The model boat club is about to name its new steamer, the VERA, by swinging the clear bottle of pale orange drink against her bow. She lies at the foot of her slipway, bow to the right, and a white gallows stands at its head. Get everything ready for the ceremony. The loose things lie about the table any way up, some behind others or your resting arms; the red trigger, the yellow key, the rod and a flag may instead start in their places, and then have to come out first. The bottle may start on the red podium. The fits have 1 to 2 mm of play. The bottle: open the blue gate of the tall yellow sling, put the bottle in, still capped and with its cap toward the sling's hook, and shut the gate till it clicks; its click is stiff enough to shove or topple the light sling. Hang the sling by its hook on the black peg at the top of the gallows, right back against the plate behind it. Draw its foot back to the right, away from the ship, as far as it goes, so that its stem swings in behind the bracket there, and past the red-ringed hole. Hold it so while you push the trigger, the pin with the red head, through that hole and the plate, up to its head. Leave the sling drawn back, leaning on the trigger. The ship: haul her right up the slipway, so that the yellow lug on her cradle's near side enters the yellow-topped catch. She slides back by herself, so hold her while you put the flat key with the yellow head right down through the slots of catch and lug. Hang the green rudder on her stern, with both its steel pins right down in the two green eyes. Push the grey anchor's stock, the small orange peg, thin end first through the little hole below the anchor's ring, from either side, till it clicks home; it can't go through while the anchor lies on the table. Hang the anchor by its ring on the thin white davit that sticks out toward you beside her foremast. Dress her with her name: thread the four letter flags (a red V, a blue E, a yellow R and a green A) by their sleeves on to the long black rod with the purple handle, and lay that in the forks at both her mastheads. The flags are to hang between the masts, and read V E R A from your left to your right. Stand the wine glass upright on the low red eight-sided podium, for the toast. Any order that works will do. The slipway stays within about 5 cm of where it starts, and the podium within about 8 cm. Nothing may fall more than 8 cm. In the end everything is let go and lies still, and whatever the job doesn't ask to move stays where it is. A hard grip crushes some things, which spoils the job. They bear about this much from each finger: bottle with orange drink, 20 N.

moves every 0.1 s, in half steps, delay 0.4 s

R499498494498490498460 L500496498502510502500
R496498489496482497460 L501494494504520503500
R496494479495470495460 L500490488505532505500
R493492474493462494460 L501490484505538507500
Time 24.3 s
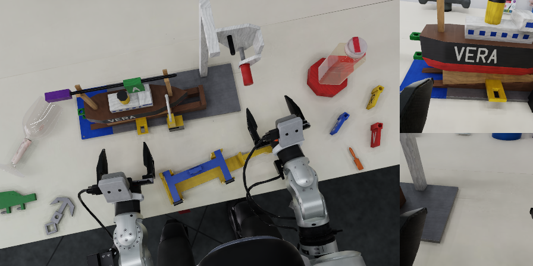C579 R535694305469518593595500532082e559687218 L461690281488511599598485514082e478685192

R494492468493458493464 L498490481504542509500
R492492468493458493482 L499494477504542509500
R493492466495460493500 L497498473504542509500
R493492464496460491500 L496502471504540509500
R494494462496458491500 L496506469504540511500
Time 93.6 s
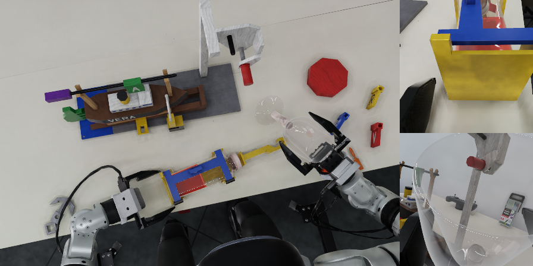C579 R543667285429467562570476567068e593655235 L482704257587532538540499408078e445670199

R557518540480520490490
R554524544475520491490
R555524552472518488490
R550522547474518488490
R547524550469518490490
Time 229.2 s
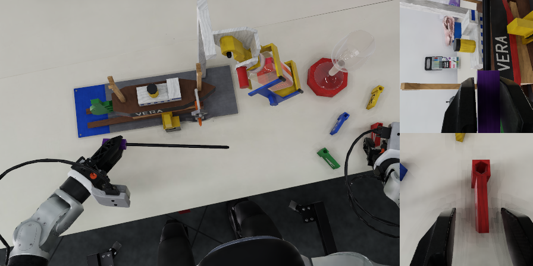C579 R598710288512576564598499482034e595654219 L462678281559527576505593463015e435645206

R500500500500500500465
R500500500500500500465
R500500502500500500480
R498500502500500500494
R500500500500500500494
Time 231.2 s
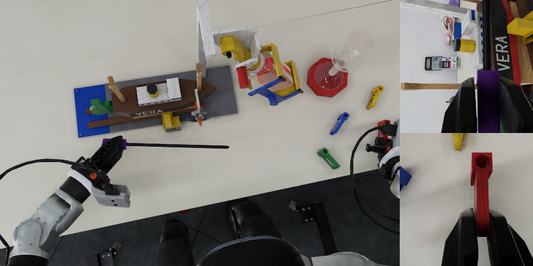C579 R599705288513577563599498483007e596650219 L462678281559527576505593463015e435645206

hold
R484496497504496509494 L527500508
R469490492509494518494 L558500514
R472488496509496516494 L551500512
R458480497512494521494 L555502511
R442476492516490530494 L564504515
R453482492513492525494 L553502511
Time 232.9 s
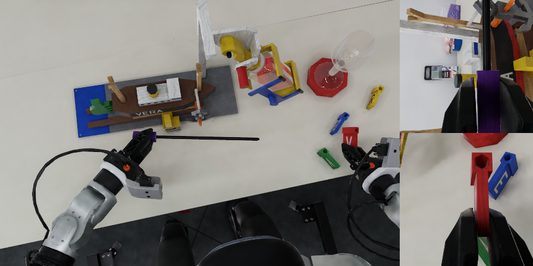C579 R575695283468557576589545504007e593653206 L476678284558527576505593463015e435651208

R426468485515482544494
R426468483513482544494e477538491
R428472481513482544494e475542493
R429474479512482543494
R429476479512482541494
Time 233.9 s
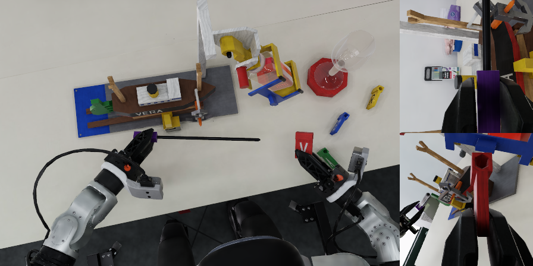C579 R546681277430505571543583536007e585665203 L477678284559527576505593463015e435651208

R469492490504492519494
R473494490503492515494
R473492490505492515494
R473492490505492517494
R475494491503494515494
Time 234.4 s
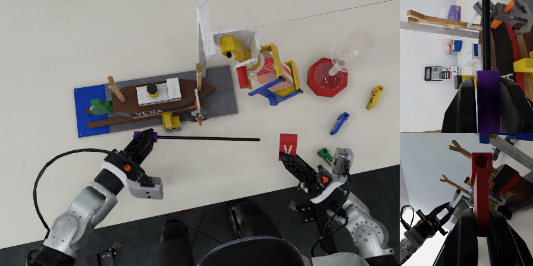C579 R538678276426487566524586545007e581671204 L477678284559527576505593463015e435651208

R475494491503494515494
R473492490505494515494
R477494491503494513494
R483496492502496509494
R487496493501496506494
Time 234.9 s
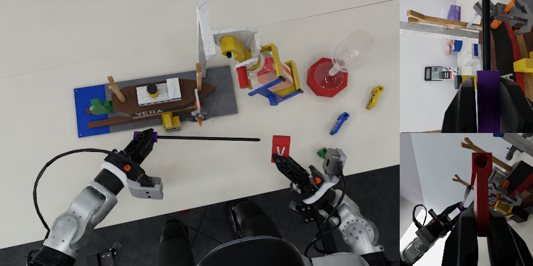C579 R534677275425478562515586548007e579673205 L477678284559527576505593463015e435651208

R489496494501496506494
R489496494499496506494
R489498494
R491496494
R495496497
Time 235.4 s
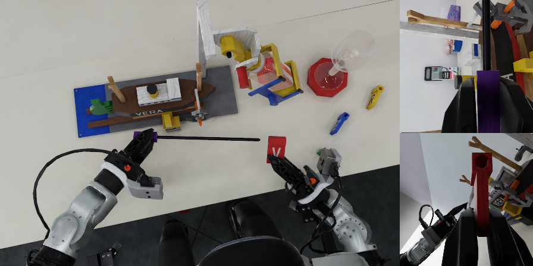C579 R532677274425473561510586550007e578675205 L477678284559527576505593463015e435651208

R496496497
hold
hold
hold
hold
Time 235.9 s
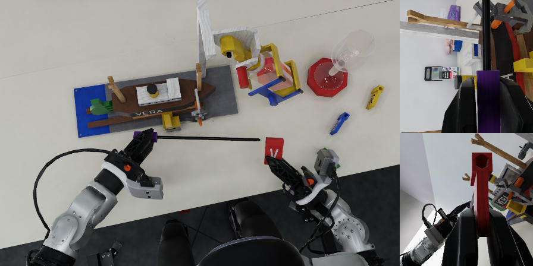C579 R531677274425472560508586550007e577675205 L477678284559527576505593463015e435651208

hold
R501502504
R502504509500498498494
R496506507
R493508505
R491506502
R493506503
R498504502
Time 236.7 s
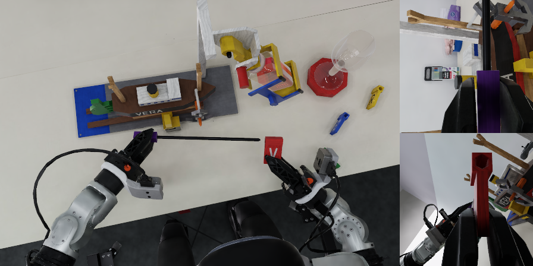C579 R531676274424472559507586551007e577676206 L477678284559527576505593463015e435651208

R498502502
hold
R496502501
R494502501
R492500500
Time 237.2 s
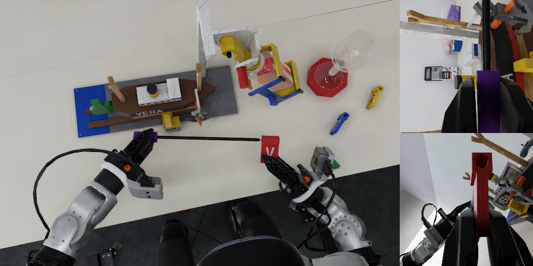C579 R529677274424472559507586550007e577676207 L477678284559527576505593463015e435651208

R492500500
R492500500
R489500502
R485500501
R484500501
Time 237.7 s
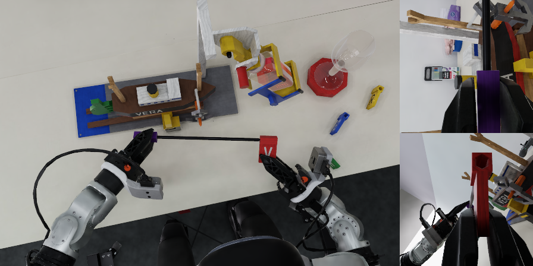C579 R528677275424473559507586550007e576677207 L477678284559527576505593463015e435651208

R486502499
R486502499
R484500501
R485500501
R484500499
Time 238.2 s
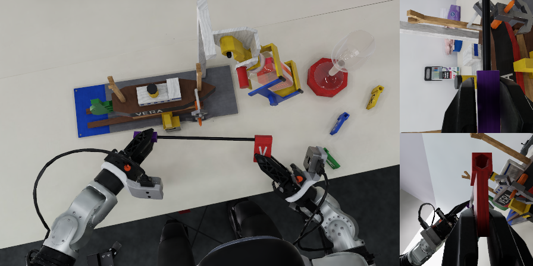C579 R526677275424472559508586550007e575678207 L477678284559527576505593463015e435651208

R484500499
R486500499
R485500501
R484500501
R484500499
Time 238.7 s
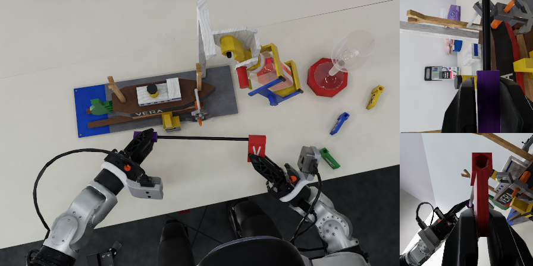C579 R523677275424473559508586550007e573679207 L477678284558527576505593463015e435651208

R484500499
R482500498
R484500499
R484500499
R484500501
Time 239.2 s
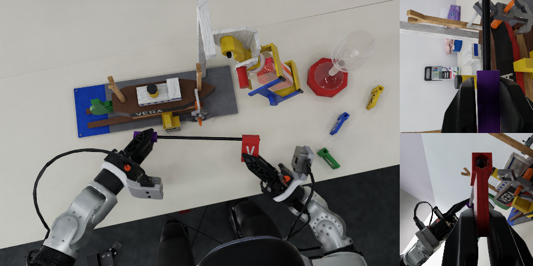C579 R520678275424473559508586550007e571680207 L477678284558527576505593463015e435651208

R484500499
R490500500
R494500499
R496500499
hold
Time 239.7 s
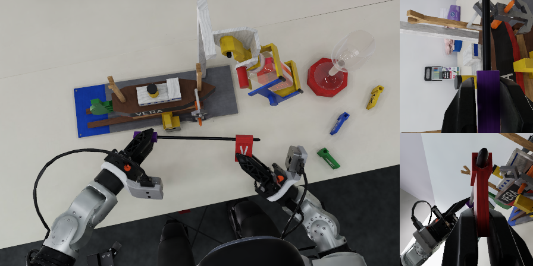C579 R517678275424473559508586550007e570681208 L477678284559527576505593463015e435651208

hold
hold
hold
hold
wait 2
R500500500500500500514
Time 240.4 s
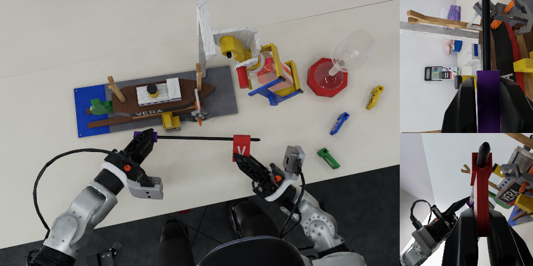C579 R516678275424473559508586550007e569681208 L477678284559527576505593463015e435651208

R500500500500500500514
R500500500498500500511
hold
hold
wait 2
R509502494
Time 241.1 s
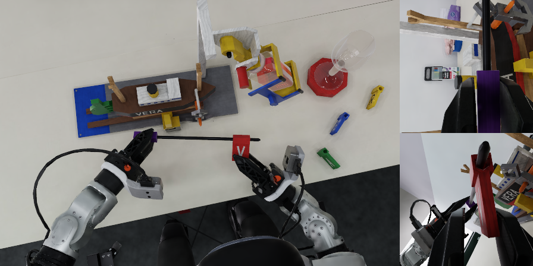C579 R516678275424473559508586550019e569681208 L477678284559527576505593463015e435651208

R519506488502500500500
R531508480
R537512477
R546520487498508491515
R549522498493516484515
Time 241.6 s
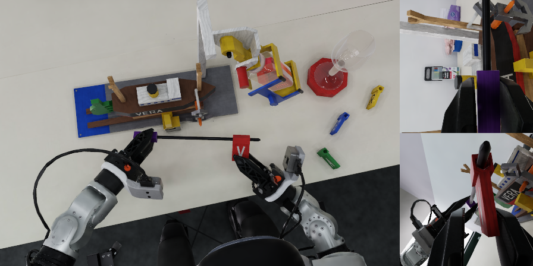C579 R516678274424473559508586550019e570681207 L477678284559527576505593463015e435651208

R554524513489524475508
R559522522488528471500
R559522529488528469500
R559522531486530467500
R559520531487530465500
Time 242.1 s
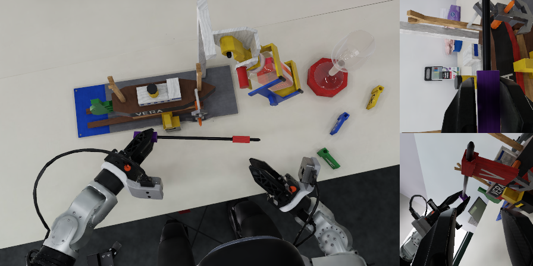C579 R525682271425479563515587547033e573676202 L477678284559527576505593463015e435651208

R559518529487530465500
R557516528487530465500
R557516528486530467500
R556514528485530466500
R556516528485532464500
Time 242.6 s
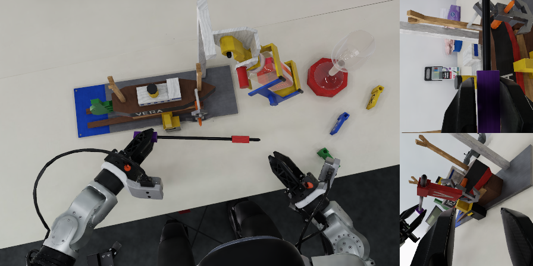C579 R537687276438504579544584531034e576672198 L477678284559527576505593463015e435651208

R554514525483530464500
R552514523483530464500
R551514521483528464500
R551514519483530466500
R552516517481530463500
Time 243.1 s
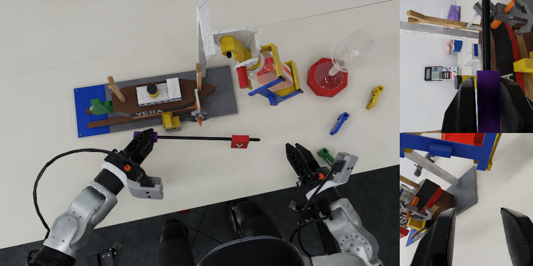C579 R548690282461527588569572508034e577671199 L477678284559527576505593463015e435651208

R552516515481530463500
R551516512479528465500
R549518510477528465500e513510546
R547520508476528467500
R546522505476528467500
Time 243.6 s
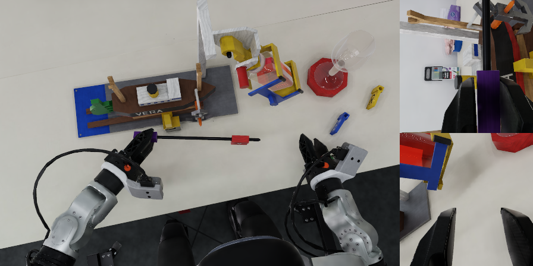C579 R557694286489546588583553482034e578674204 L477678284559527576505593463015e435651208

R535520501482520478500
R533516501484518478500
R533516501484518478500
R532514503484518478500
R525510499489512485500
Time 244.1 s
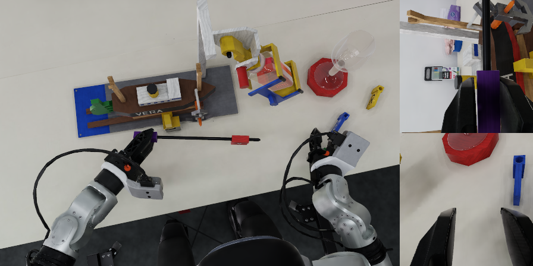C579 R565697289518558579587528460034e579677214 L477678284559527576505593463015e435651208

R522508501491512486500
R524508501491512486500
R526510503489512483500
R526510501487514483500
R522508502491512486500
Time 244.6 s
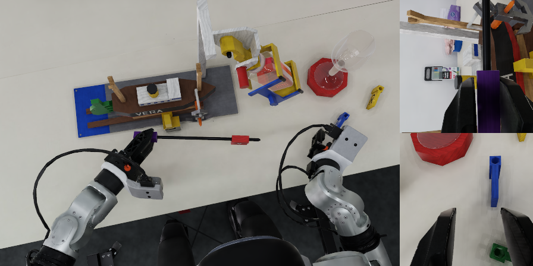C579 R569699289533563570585512449034e578679220 L477678284559527576505593463015e435651208

R518504502494508491500
R513502499497506495500
R510498502
R509498504
R507498504
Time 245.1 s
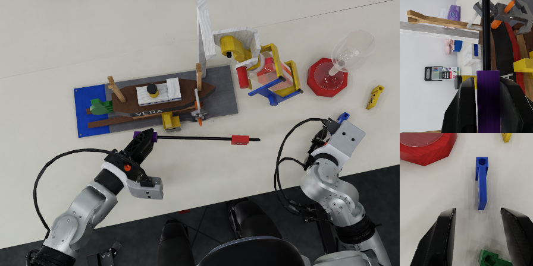C579 R572701289542565563582501443034e577680224 L477678284559527576505593463015e435651208

R507498504
R505496503
R505496503
R506498501
hold
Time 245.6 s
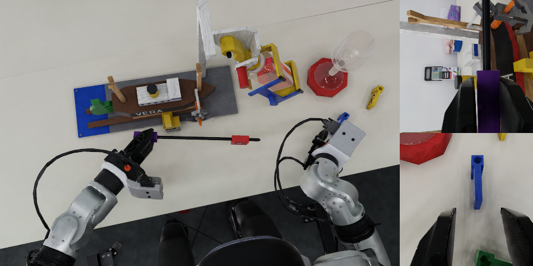C579 R573702289544565561582499442034e577680224 L477678284559527576505593463015e435651208

hold
hold
hold
R505506505
R508512512
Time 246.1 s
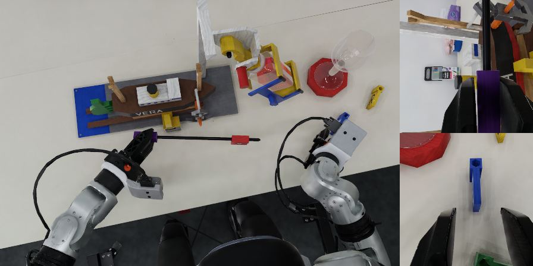C579 R573701289545565561581499441034e577680224 L477678284559527576505593463015e435651208

R514518519
R517522526500498498500
R519522526
R518520524
R510514518
R507510514
R504504509
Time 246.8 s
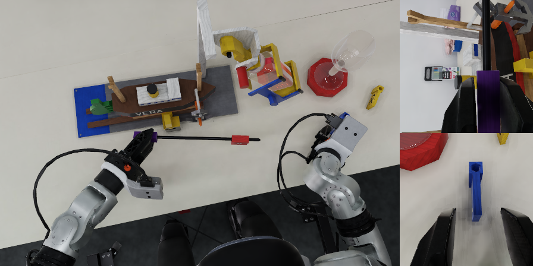C579 R576705292545565561581498442034e577680225 L477678284559527576505593463015e435651208

R503502507
R501500506
R499498506
R499496504502498500466
R499496504502498500466
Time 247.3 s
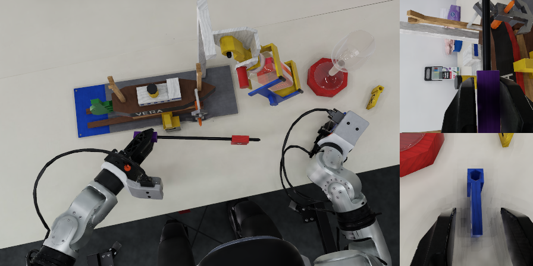C579 R578708295545565561581498442034e577680227 L477678284559527576505593463015e435651208

R497498504502498500480
R498498502500500500494
R498498502500500500494
R498500502500498500494
hold
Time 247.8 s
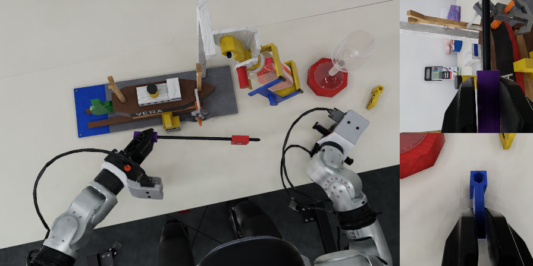C579 R578708296545565561582498442006e578679227 L477678284559527576505593463015e435651208

hold
R500486498
R500470498
R500458500
R498454502e500498510
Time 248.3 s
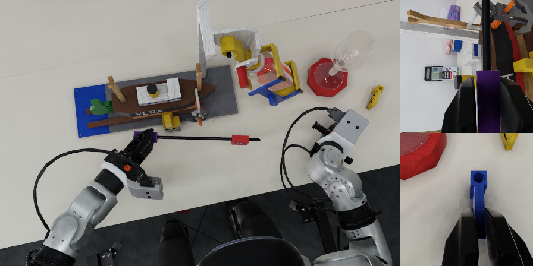C579 R578708296545565562582498443006e578679227 L477678284559527576505593463015e435651208

R498470500e496502507
R500486500
R500496500
hold
hold
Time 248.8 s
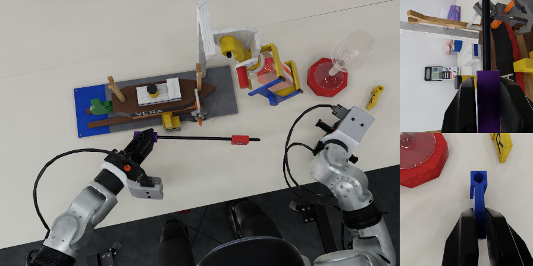C579 R578702296545564562582497443006e579678229 L477678284559527576505593463015e435651208

R491494496506496509494
R483490492511490515494
R471484490518484524494
R463478490522480531494
R459474490523478535494
R457470489525478536494
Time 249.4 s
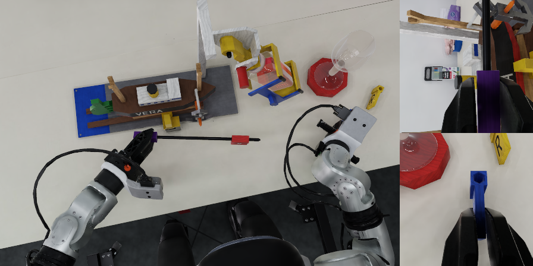C579 R578700295543565563583500444007e579679227 L477678284559527576505593463015e435651208

R457470489525478536494
R458470487525478536494
R458470487525478536494
R460470486525478536494
R460470486525478536494
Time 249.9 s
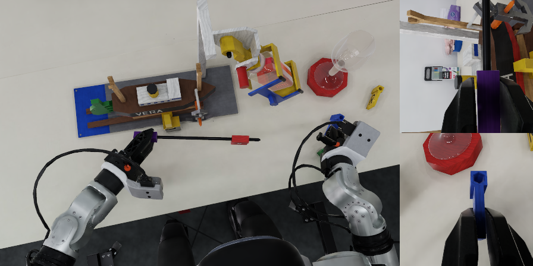C579 R570697292517561577587527459007e580677216 L477678284559527576505593463015e435651208

R460472486525478536494
R460472484525478536494
R461474482524478533494
R465478483522478533494
R465480483521478535494
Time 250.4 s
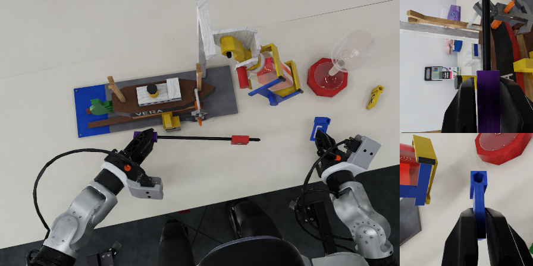C579 R561691288488547587581555481007e578674206 L477678284559527576505593463015e435651208

R465482481521480535494
R464484478521480535494
R464484476519478535494
R464484476519478535494
R464484476519478535494
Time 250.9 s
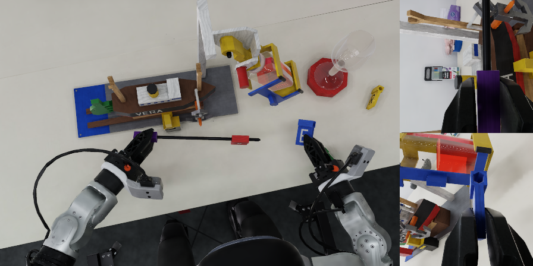C579 R552685285462523590564576507007e575673200 L477678284559527576505593463015e435651208

R462484476519478535494
R466484479518478532494
R470488479514482530494
R475490483511486525494
R484496487507492518494
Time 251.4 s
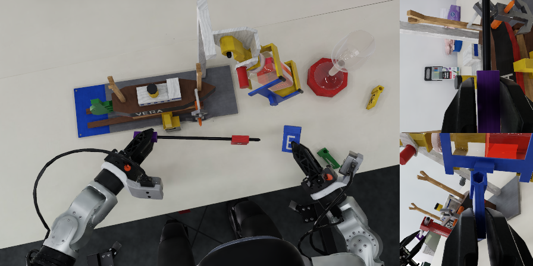C579 R544680281445496583540586531007e572675199 L477678284559527576505593463015e435651208

R488498489505492513494
R487498491505492513494
R486496491505492513494
R484496489505492515494
R484496489505492515494
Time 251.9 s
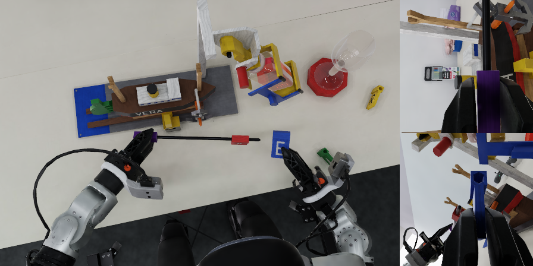C579 R539677278438477575520588544007e571677200 L477678284559527576505593463015e435651208

R487498491503494513494
R493500493501496506494
R497502495
R499502496
R498502498
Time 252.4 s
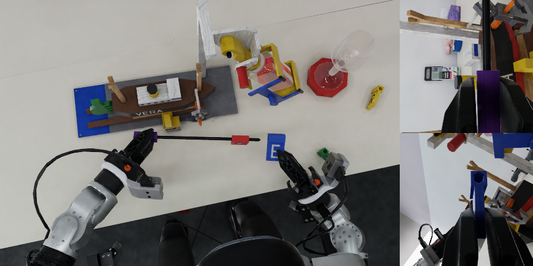C579 R536676276436467570510586550007e570678201 L477678284559527576505593463015e435651208

R498502498
R498502498
hold
hold
hold
hold
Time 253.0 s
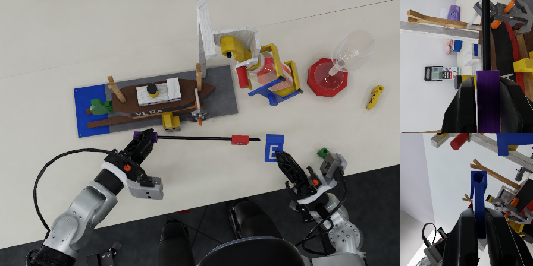C579 R536676276436466569508586550007e569679202 L477678284559527576505593463015e435651208

R498502498
R496502497
R490500498498502498494
R486500499
R488498500
R492498498
R494498499
R494498499
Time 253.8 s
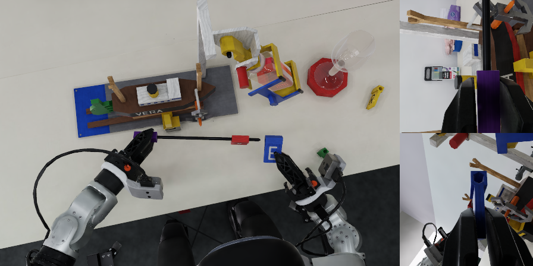C579 R535676275436466569507587549007e569679201 L477678284559527576505593463015e435651208

R494500501
R492500500
R492498500
R490498500
R487498501
